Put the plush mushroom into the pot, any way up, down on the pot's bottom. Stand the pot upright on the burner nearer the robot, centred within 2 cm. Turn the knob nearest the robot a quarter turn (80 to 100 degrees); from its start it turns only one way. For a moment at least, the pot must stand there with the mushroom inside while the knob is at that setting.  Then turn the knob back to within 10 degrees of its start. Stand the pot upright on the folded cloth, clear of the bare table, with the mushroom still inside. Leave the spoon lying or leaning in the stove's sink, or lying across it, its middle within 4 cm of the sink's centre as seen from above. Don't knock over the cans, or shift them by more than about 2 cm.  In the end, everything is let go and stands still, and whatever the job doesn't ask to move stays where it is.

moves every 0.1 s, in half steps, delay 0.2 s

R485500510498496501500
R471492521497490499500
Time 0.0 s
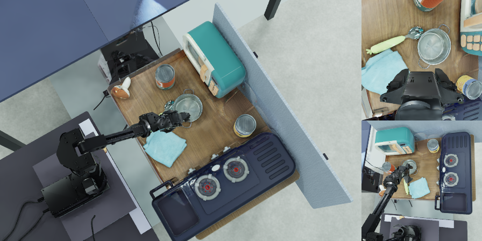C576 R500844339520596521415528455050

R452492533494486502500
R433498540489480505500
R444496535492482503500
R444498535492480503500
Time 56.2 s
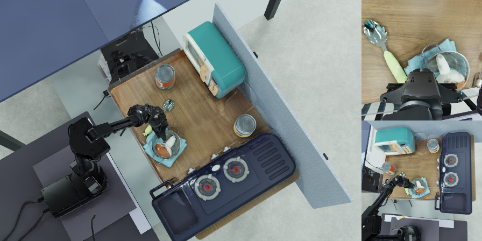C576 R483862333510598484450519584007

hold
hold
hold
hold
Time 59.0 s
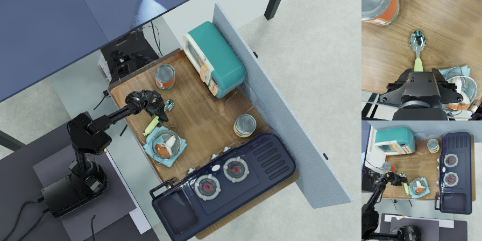C576 R482860347510599491422514560037

hold
hold
hold
R498508497
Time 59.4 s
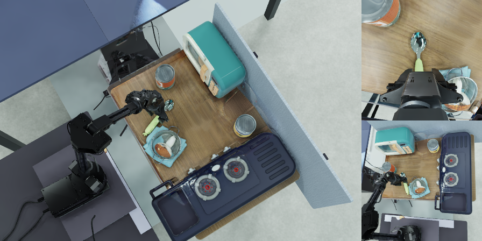C576 R482860348510599491422513561037

R498516494497500499500
R497522492
R496524490
R495522489
R494520490
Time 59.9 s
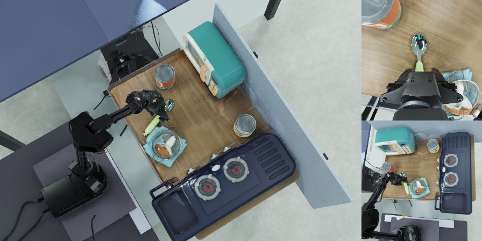C576 R482862349511599493421513560037

R496514490
R496514490
R496516490
R496516490
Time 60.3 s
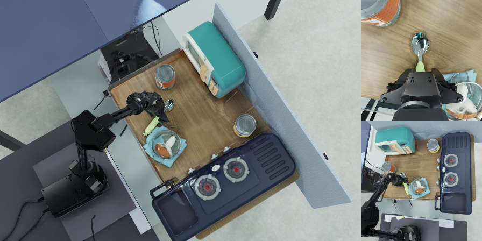C576 R482864348511599493421513560037

R496510490497500499471
R497506492497500499471
R497504492497500499483
R497502492497500499490
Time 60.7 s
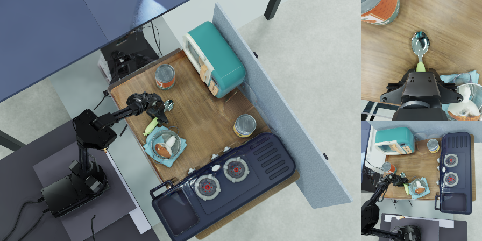C576 R482866348511599493421513561022

R498502494497500499490
R498504494498500501490
R498502494
R498502494
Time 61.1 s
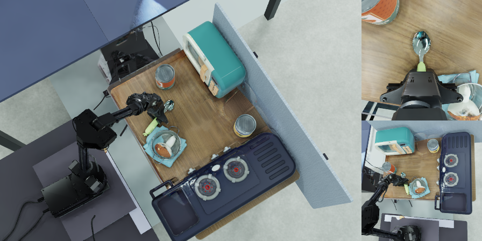C576 R482866348511599492422513561019

R500502496
hold
R501488497500502500490
R502472499500506500490
R505452497502510499490
R508436495502514499490
R513428483503514498490
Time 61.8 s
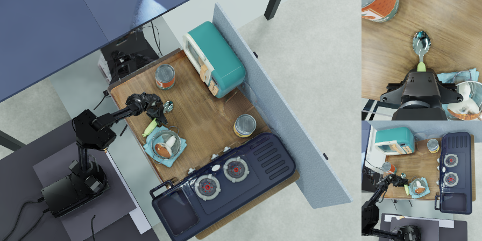C576 R481865346510599490422514561019

R515430467503512498490
R517446449504514500490
R520460438504514500490
R516474435502512499490
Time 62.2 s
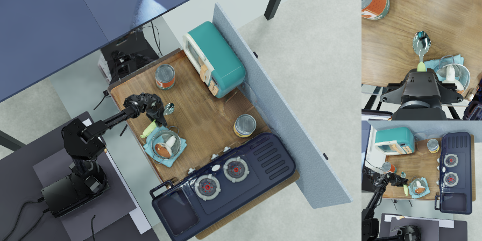C576 R482854342510599489426514566019

R516480433503512498490
R520482430503512498490
R522484427503514498490
R516486454503510498490
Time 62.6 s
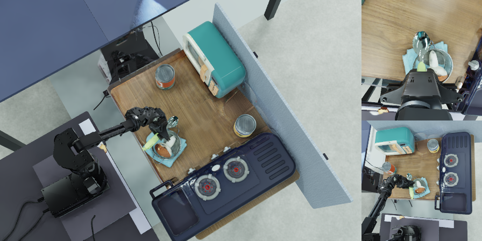C576 R484850329509599489430514570019

R513490454503510498490
R515490441503508498490
R519488426503514498490
R517488452502512496490
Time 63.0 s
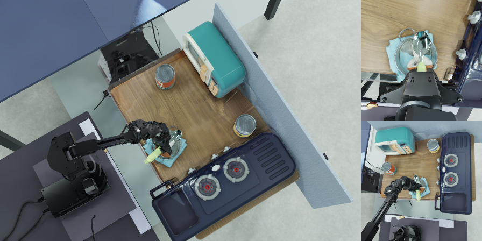C576 R487849318508599488432514572019

R517492452503512498490
R518494439503510498490
R521494425503514498490
R514494448502512499490
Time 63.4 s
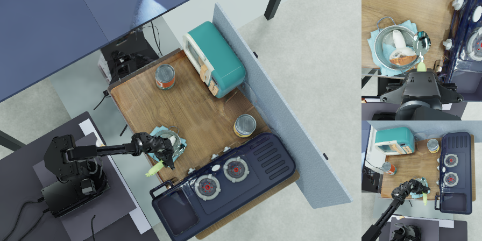C576 R489848307507599488436513576019

R514496448501510497490
R520494438502508496490
R522492422502514496490
R519492448502512496490
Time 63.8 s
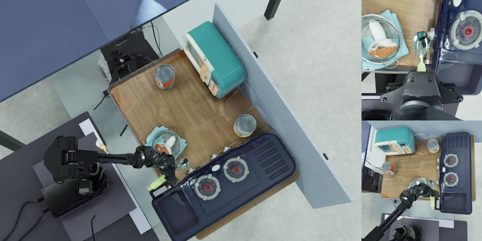C576 R491848295506599488439513578019

R519496448501512494490
R522498441501508494490
R522498434502510496490
R518496446502510496490
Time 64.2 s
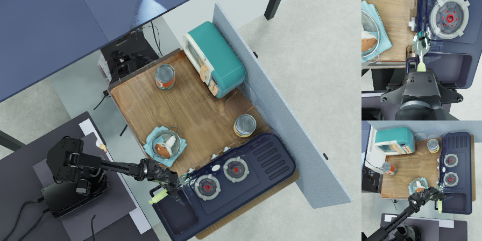C576 R493848284506599488443513581019

R515498457500510496490
R513500465501508497490
R514500470501504497490
R513500473
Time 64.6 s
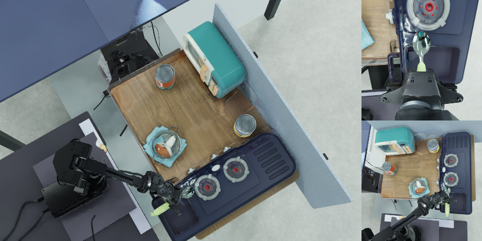C576 R495849275505599489447513584019

R514498477501504494490
R513496480501504494490
R512494485500504496490
R512496485
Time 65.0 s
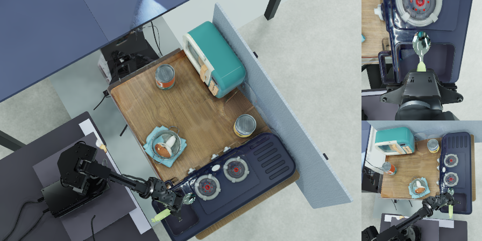C576 R495850271505599489448512585019

R512500485
R512500485
R510496489
R510494494
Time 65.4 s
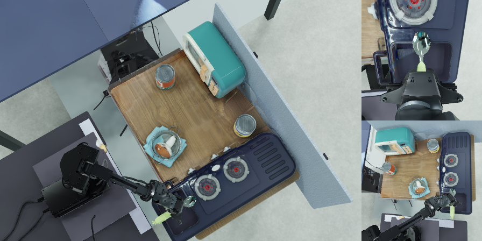C576 R496851269505599489449512585019

R510492494
R510492494
R511492495
R511492495
R507494496
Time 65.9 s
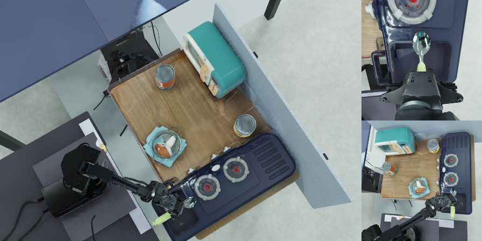C576 R496852269505599489449512585019

R503498498
hold
hold
hold
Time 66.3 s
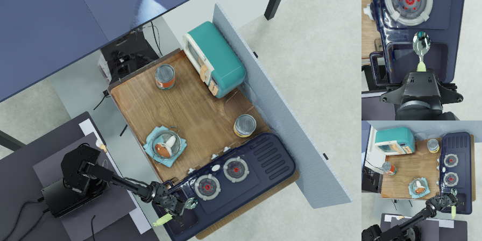C576 R497851268506599488450513585019

hold
R502506506
R500512512
R500510512
R499512510
R497518507
R497520507
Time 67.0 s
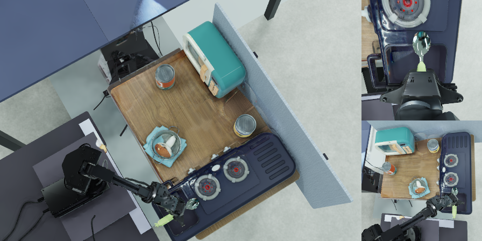C576 R498852268508599488450515586019

R495518508
R496518509
R495518510
R494514509
